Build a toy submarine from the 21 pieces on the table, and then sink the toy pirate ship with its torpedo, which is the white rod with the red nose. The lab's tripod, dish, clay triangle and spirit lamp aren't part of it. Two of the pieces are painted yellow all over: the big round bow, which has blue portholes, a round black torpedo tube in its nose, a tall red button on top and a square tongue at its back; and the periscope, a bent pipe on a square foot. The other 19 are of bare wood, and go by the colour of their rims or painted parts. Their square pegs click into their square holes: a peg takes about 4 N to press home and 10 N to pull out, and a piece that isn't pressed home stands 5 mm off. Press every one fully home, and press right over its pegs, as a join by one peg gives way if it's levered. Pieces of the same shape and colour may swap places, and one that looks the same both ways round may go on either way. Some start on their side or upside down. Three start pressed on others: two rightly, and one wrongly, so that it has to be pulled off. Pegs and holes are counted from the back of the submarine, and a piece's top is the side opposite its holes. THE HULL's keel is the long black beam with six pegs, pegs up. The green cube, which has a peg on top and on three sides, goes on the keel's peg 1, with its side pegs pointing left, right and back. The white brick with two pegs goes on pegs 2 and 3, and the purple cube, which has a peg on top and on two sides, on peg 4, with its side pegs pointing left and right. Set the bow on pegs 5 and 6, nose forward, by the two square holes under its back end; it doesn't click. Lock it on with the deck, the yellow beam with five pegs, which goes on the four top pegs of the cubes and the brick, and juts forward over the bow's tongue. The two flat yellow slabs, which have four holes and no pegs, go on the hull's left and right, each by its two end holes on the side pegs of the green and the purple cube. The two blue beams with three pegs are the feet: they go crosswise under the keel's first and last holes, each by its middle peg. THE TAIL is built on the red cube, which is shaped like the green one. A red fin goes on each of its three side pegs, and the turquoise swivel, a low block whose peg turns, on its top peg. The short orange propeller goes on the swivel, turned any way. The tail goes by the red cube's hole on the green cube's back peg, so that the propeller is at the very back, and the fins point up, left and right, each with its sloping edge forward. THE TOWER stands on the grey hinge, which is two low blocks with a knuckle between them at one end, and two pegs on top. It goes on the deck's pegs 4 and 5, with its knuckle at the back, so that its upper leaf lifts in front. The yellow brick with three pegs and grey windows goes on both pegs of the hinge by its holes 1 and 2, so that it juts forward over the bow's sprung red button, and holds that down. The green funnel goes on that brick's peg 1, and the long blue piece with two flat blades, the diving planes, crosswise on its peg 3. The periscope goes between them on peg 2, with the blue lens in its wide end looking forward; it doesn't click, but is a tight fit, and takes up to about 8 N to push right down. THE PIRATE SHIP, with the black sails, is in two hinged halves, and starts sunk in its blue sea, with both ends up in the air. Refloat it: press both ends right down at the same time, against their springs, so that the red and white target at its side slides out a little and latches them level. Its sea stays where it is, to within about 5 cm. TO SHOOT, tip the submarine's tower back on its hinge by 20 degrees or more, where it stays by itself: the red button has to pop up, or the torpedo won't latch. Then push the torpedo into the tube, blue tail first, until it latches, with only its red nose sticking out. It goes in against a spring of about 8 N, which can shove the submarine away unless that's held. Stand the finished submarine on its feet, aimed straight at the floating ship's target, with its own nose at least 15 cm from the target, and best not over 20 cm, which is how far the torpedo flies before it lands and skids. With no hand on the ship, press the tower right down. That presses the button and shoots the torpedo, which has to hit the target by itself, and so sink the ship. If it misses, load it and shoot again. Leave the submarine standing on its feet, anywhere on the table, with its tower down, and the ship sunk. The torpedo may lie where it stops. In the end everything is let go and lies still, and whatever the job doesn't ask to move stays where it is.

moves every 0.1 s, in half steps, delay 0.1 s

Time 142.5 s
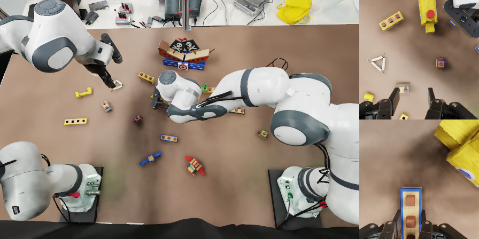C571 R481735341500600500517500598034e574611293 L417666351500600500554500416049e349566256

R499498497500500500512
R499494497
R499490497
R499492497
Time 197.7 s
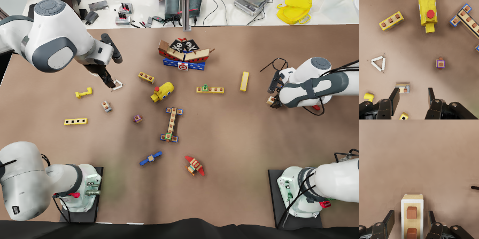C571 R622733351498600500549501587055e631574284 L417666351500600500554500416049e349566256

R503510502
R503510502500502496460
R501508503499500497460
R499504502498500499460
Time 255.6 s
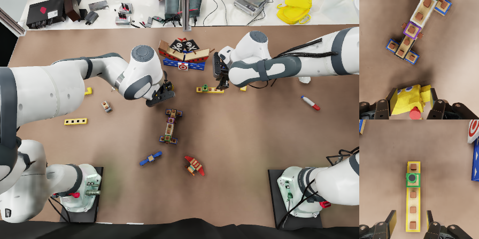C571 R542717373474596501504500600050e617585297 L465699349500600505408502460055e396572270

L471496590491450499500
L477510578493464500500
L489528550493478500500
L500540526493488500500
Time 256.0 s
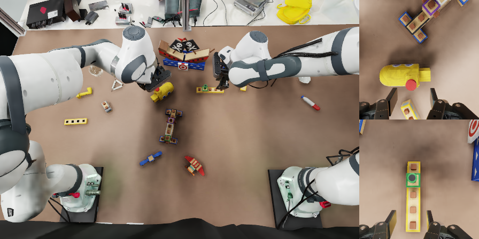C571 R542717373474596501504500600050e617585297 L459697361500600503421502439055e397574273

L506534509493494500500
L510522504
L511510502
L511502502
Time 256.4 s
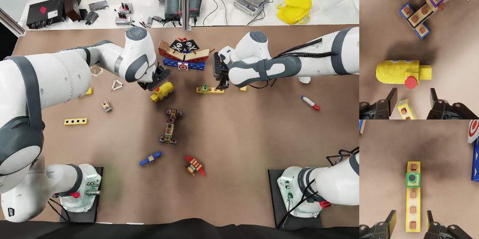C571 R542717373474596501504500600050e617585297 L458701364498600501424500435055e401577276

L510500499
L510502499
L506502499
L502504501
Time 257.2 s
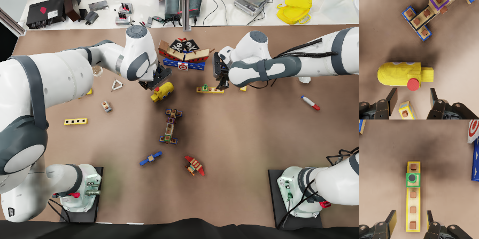C571 R542717373474596501504500600050e617585297 L459702365500600499424499435055e402577276

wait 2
L501512498
L501526498
L501538498
L501546503
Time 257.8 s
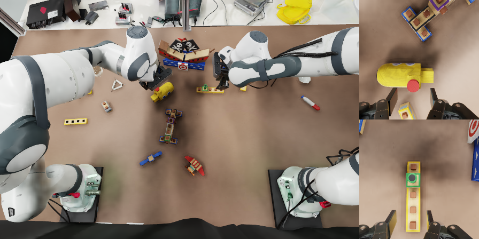C571 R542717373474596501504500600050e617585297 L459703364500600498424499435055e403578277

L501546506
L502544508506502499500
L502540508506502499500
L503538507
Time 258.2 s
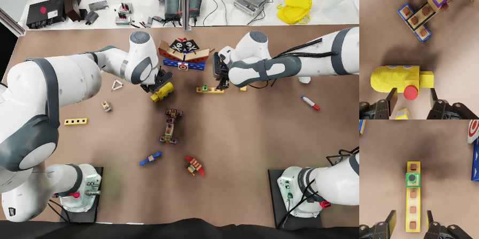C571 R542717373474596501504500600050e617585297 L459709364499600497424498435055e406580278

L503534507
L503532507
L502530508
L502526508
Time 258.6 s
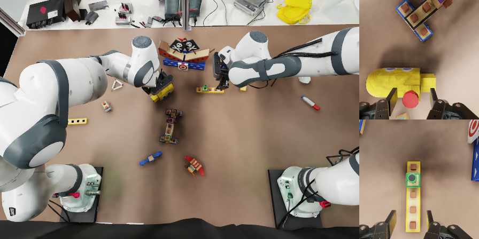C571 R542717373474596501504500600050e617585297 L460714364499600498423498436055e409582279

L502518508
L502516508
L502516508
L502516508
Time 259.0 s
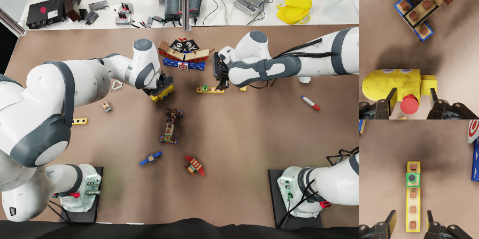C571 R542717373474596501504500600050e617585297 L460717364499600498423498436055e410584280

L502516508
L502514508
L504512509
L504506509
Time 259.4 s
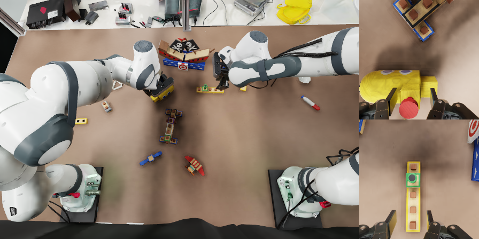C571 R542717373474596501504500600050e617585297 L459719364499600498423498436055e411585281

L504504509
L504502509
L502502508
L502502508506502499460
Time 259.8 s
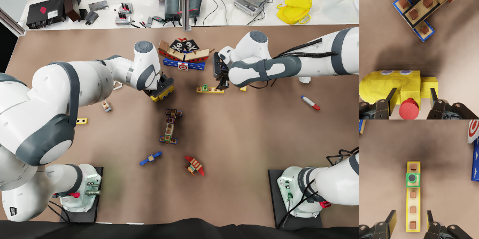C571 R542717373474596501504500600050e617585297 L460720364499600498423498436055e411585281

L501502506504502498460
L499502502503500499460
L498500499501500498464
L497500498500500500469
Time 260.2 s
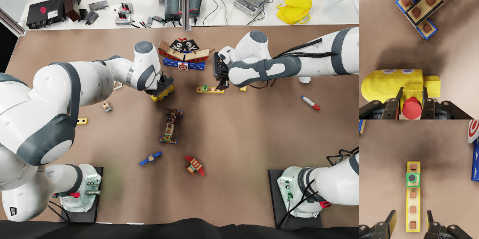C571 R542717373474596501504500600050e617585297 L460720365500600500423499436031e411585281

L497500498500500500469
L497500498500500500469
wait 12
L497482498
L497462498
L509430487500492500490
L519396474500484500490
L543384447499458502490
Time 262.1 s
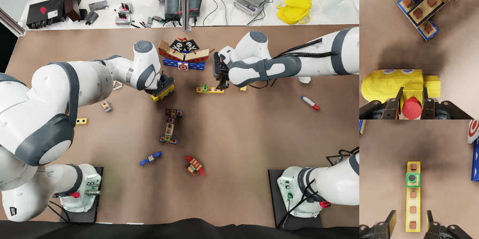C571 R542717373474596501504500600050e617585297 L461718365501600500424500435031e410584280

L562386418498436503490
L572408406497422505490
L571430403497418505490
L562452411496426507490
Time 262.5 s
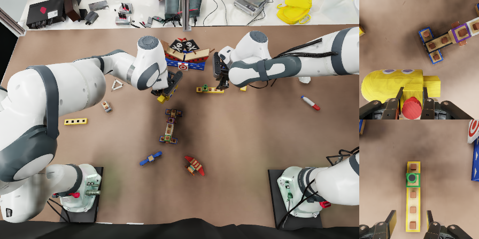C571 R542717373474596501504500600050e617585297 L470706357502600500443501418031e407579274

L555464421497432508490
L537484438497452508490
L526500452498468506490
L510512473498482506490
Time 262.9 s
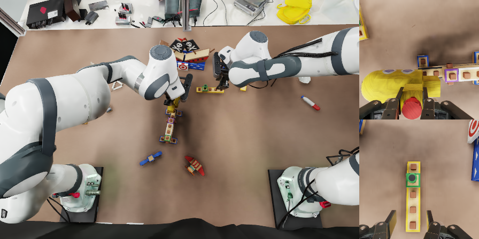C571 R542717373474596501504500600050e617585297 L482703343502600499475499403031e409579268

L498522485500488504490
L497516493500492504490
L499506497501494503490
L504496498502494501490
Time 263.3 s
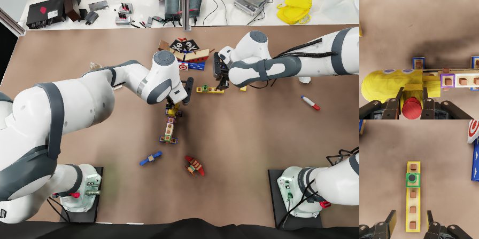C571 R542717373474596501504500600050e617585297 L482707341500600498479498402031e410579267

L508488498
L507488497
L508488495
L505488496
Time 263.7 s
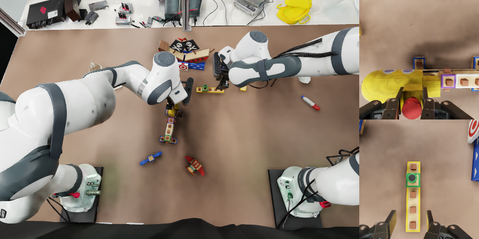C571 R542717373474596501504500600050e617585297 L482708341500600498480499402031e411580267

L504488498
L502488501
L501490503
L499492502
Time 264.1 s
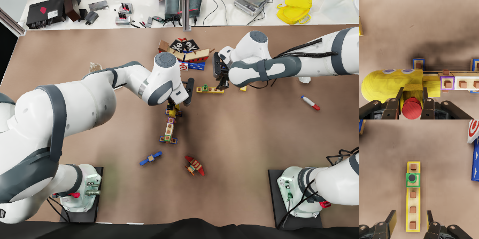C571 R542717373474596501504500600050e617585297 L483707340500600499482499402031e411580266

L500494500
L498496499
hold
hold
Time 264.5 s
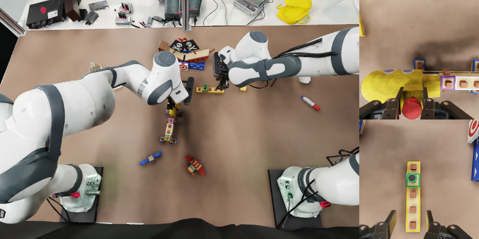C571 R542717373474596501504500600050e617585297 L483706341501600499482500402031e411579266

hold
hold
hold
hold
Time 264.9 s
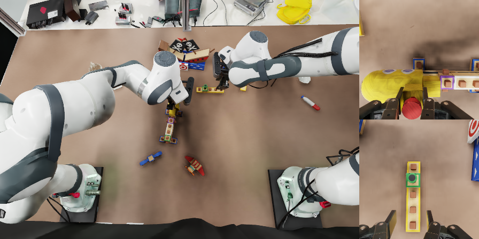C571 R542717373474596501504500600050e617585297 L483706340500600499482499402031e411579266

hold
Le502500501
L501500503e500500500
Le500500500
Le500500500
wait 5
L496510500
L493520496
L493526493498502499490
L489532491
L491534492
L494534491
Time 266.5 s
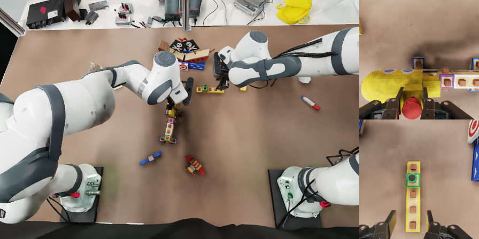C571 R542717373474596501504500600050e617585297 L482707340500600498482498402031e411580266

L500532493
L503530492
L505528492
L505528492
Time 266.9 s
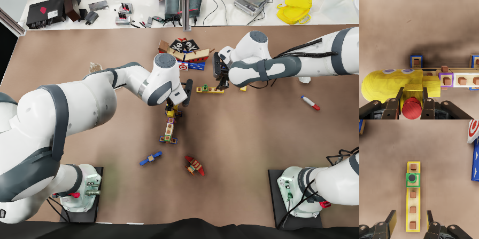C571 R542717373474596501504500600050e617585297 L480709339498600498482497402031e411580267

L505526492499502494490
L504524493499502494490
L505522496500500493490
L505522496502500494490
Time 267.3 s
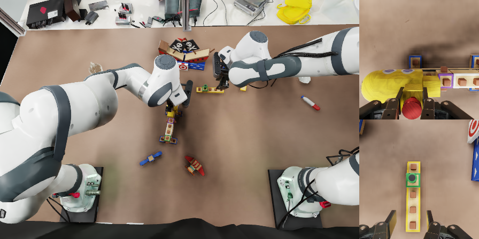C571 R542717373474596501504500600050e617585297 L480710339498600497481497402031e412580267

L506522494
L503520495
L503516495
L504514498
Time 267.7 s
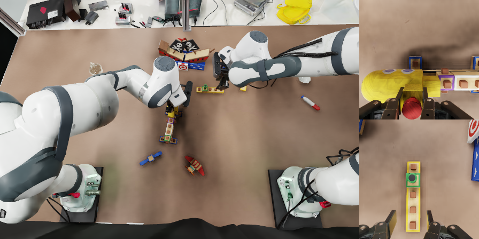C571 R542717373474596501504500600050e617585297 L481712339499600498481498402031e412581267

L504514498
L504514498
L501514498
L501512498
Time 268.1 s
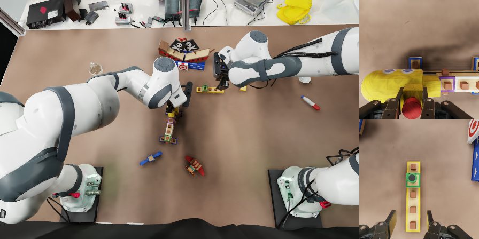C571 R542717373474596501504500600050e617585297 L481712339500600498481498402031e413581267

L501510498
L501510498
L501510498
L499510497
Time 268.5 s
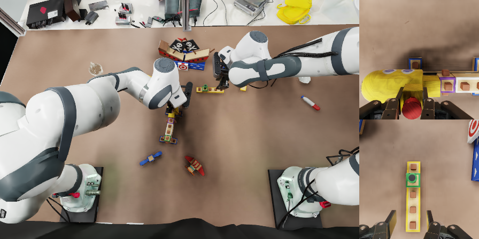C571 R542717373474596501504500600050e617585297 L481713339500600498481498402031e413581267

L499508497
L498506499
L498506499
L498510499
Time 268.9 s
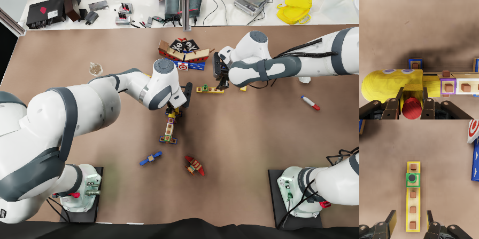C571 R542717373474596501504500600050e617585297 L481714338501600498481498402031e413581267

L500512500
L500514500
L500512500
L500512500
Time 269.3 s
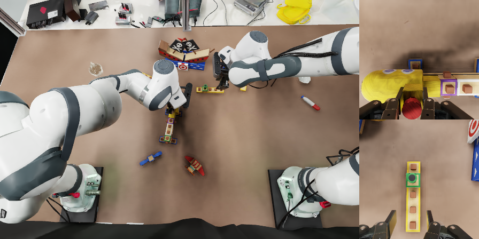C571 R542717373474596501504500600050e617585297 L481715338501600498481498402031e414582267

L502508501
L500508500
L500508500
L500508500
L500508500
L500508500
L500508500
L500508500
L500508500
L500508500
L500508500
L500508500
R497512501500500500505 L500508500
R493524500500500500505 L500508500
R490536501500500500505 L500508500
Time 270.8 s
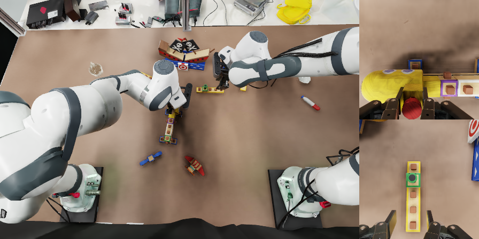C571 R542717373474596501504500600052e616585297 L481716338501600498481498402031e414582267

R486544503 L500508500
R482550505 L500508500
R480554509 L500508500
R479554510 L500508500
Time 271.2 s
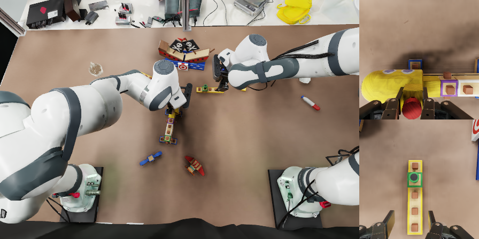C571 R542721372473596501505501600055e616586298 L481716338501600498481498402031e414582267

R478550512 L500508500
R479546515 L500508500
R479544518 L500508500
R479542518 L500508500
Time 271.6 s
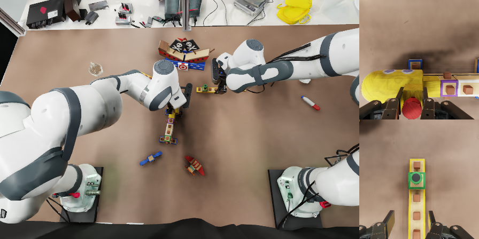C571 R541725371473596500504501600055e615588301 L481716338501600498481498402031e414582267

R481540519 L500508500
R482534517 L500508500
R484532518 L500508500
R484532518 L500508500
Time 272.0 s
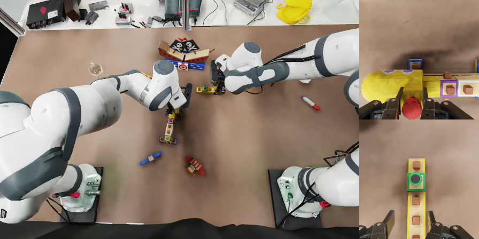C571 R539729371473596500504501600055e614591303 L481716338501600498481498402031e414582267

R484532518 L500508500
R483532515 L500508500
R483530515 L500508500
R486528515 L500508500
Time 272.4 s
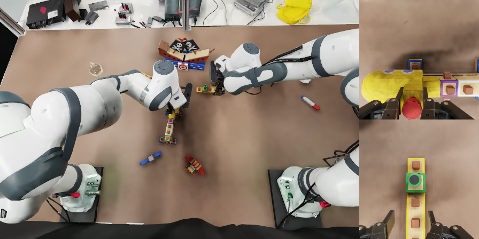C571 R539731371473596500504501600055e613592303 L481716338501600498481498402031e414582267

R488524516 L500508500
R488520516 L500508500
R488518516 L500508500
R488518516 L500508500
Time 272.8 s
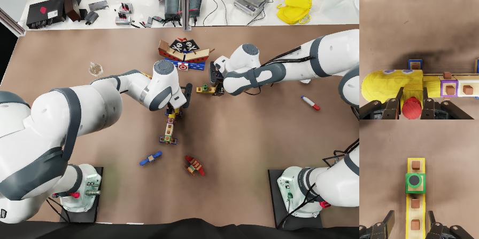C571 R539732371473596500504501600055e613593304 L481716338501600498481498402031e414582267

R490518512501500498460 L500508500
R492514509501500498460 L500508500
R496508507500500500460 L500508500
R499502502500500500462 L500508500
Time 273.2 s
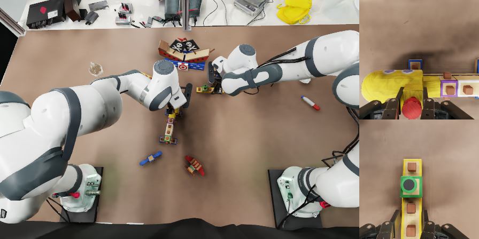C571 R537734373474596501504500600035e611595305 L481716338501600498481498402031e414582267

R503500499500500500468 L500508500
R504498498498500499468 L500508500
R504498498498500499468 L500508500
R504498498 L500508500
R504498498 L500508500
R504498498 L500508500
R504498498 L500508500
R504498498 L499508502
R504498498 L499508502
L500508500
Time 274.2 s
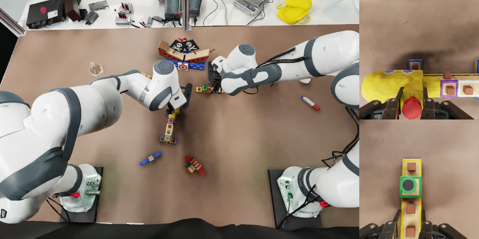C571 R537734373474596501504500600031e611595306 L481716338501600498481498402031e414582267

L499508502
L499508502
L499508502
L499508502
